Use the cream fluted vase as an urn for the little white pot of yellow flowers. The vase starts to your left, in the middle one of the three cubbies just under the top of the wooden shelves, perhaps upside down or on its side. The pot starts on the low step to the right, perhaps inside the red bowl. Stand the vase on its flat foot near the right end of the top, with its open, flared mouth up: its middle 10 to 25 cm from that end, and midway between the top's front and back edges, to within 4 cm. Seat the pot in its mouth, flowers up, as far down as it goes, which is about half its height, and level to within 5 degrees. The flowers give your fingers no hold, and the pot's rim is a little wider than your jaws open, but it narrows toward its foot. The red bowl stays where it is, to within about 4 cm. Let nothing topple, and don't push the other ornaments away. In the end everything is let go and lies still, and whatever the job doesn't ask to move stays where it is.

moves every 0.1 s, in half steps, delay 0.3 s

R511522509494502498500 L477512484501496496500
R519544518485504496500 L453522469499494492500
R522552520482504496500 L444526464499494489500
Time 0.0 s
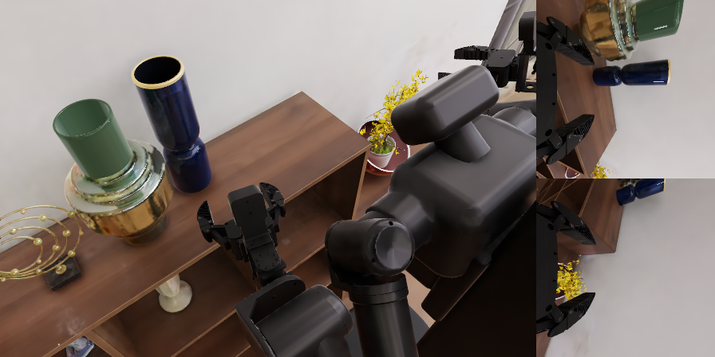C551 R602653460424529558560499580106e682685383 L472653366469527591594498533105e533678258

R514534511490502497500e505488474 L466516479501496493500
R512534507490502497500e505484464 L470520477501496493500e492524514
R521554512485504493500 L459530465501496493500e492530519
R523558513485502493500 L450530461503496492500
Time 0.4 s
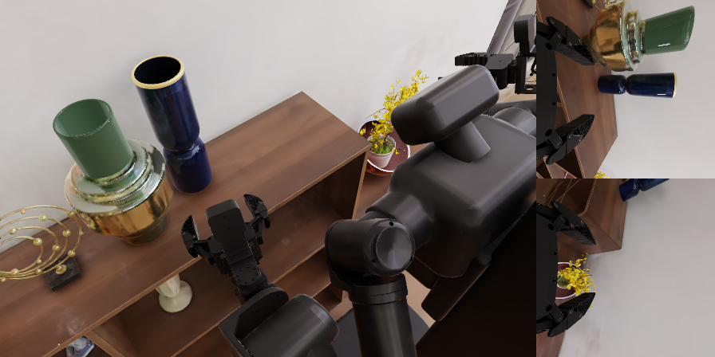C551 R606661464427537557563504578106e682685382 L463658359467530589593493537105e532680260

R512534507491500498500e506482469 L473520476502496494500
R512532504493502499500e507476455 L477524474502496494500
R523558503488504493500 L467534461502498494500
R522560504488502493500 L459538455502496494500
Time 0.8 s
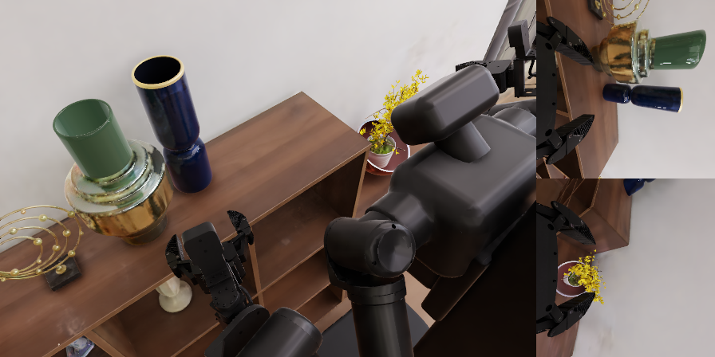C551 R609669466428542556564508576106e682684378 L455663353465531589591489539105e532683262

R510536500492500497500e508476473 L476524476
R508536499492500497500e508470463 L481530475
R520558500489502494500 L474542462504498498500
R519562502488500496500 L470550454504496495500
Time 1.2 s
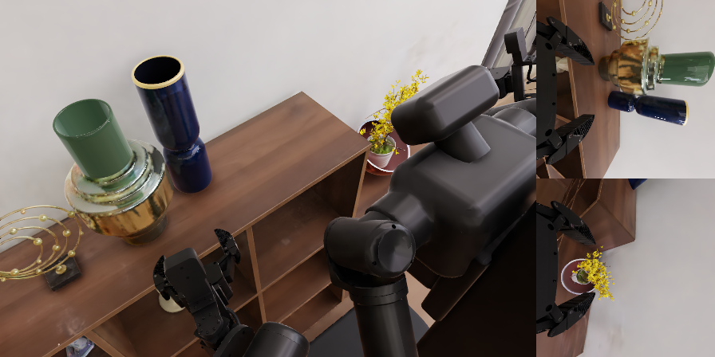C551 R613678467431548554566510575106e682682372 L449669346464531588590486541105e536685264

R508538499493500499500 L484532472
R506538499496500499500e501484476 L486536476501498498500
R509552502495498496500e502478471 L480550467504498501500
R510568497491498495500 L478560460
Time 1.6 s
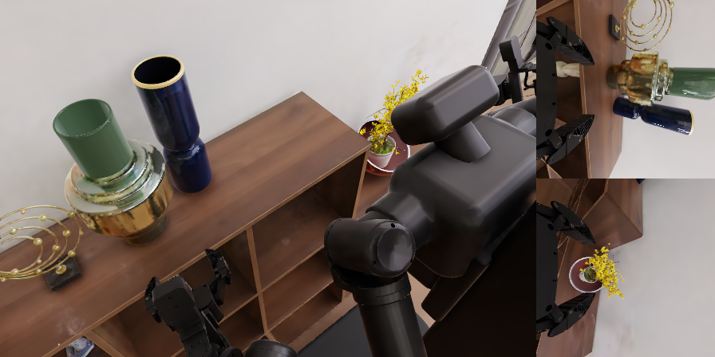C551 R617688468433553552567512573106e683679366 L444676339464530588589485542105e540686265

R504542498494498498500 L487538477
R500542497 L488542486503498500500
R506554502498498499500 L485558483505496504500
R504566498494498498500e507474485 L482572481506494502500e521508512
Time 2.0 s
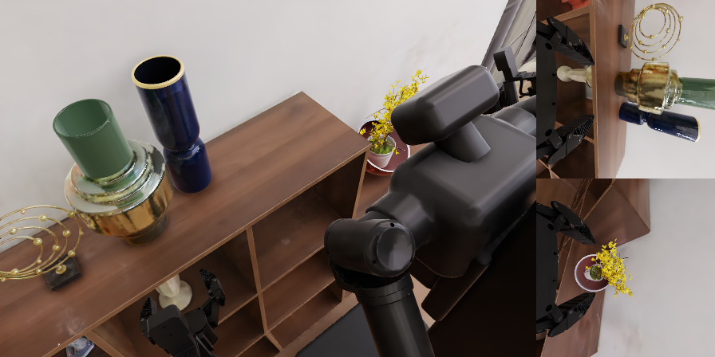C551 R619697469434556550566512574106e682676362 L440685333462529588589484543105e544687266

R502542497e513472493 L489544491e511494499
R502544494 L491548498504498501500
R504554498500496497500 L486560502505498506500
R502566497 L483574502506496505500
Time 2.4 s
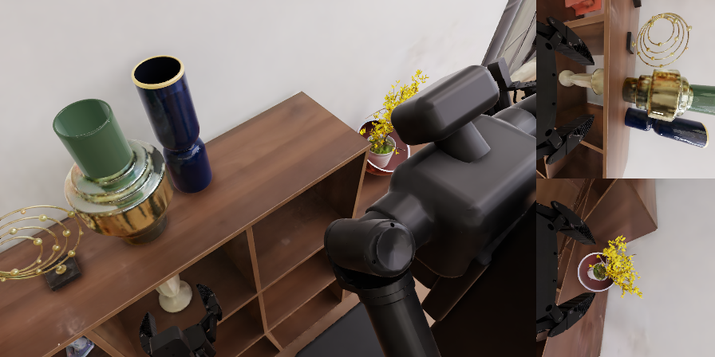C551 R619707469435558549566512574106e682674360 L437696329459525588588486545105e547689269

R501544496 L489544504506498502500e501498498
R499542494497498500500e512482501 L491544511506496502500e501494493
R501554498501496498500e513480503 L491564511504496505500
R504570495 L491576515505496506500
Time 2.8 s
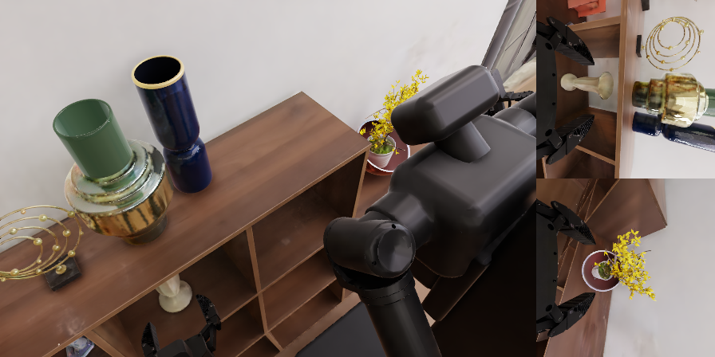C551 R620717470434558548565511576106e683673359 L434706330456520588588488546105e548693272

R499544494 L493544512505496504500e492504501
R497540498501498498500 L493544515506496505500e489498494
R495550504504496498500e504500511 L494564518504496508500
R493564499503498500500e506502515 L493578522505494506500
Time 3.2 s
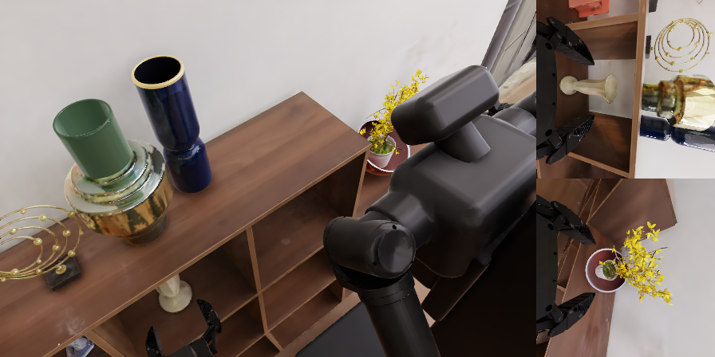C551 R621727469434559547564510577106e684672360 L431717332452515587586490549105e547695275

R497544498 L493544515505496504500e483506502
R490540500502498501500 L496542518505496504500e481500495
R482544514506496499500 L498562522502494507500
R478552516504496501500 L499572527504492505500
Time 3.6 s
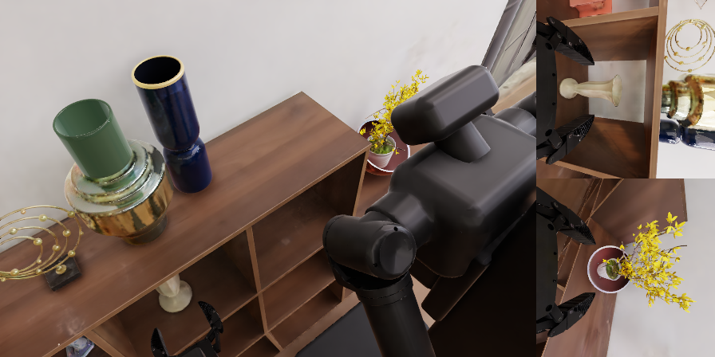C551 R620736470434558548562507578106e684673362 L430728335448509585585494552105e545698278

R483532512 L497544520505496504500e477512510
R483524512504500501500 L498534516505496504500e474502498
R481518518507498501500 L503538515500496503500
R479516514e502512524 L505538516500496503500
